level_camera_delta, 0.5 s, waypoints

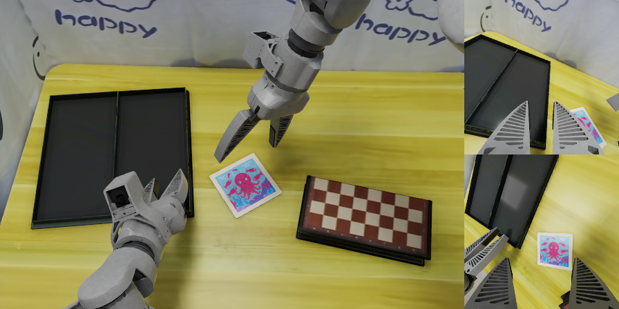R 29 738 447, -32 92 -20, 79 38 47, 118. L -122 782 401, 6 59 80, 92 -35 18, 46. Camera 861, 0 86 51, 100 0 0

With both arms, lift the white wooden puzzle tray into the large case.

R499507501500500500501 L549500499493501492503
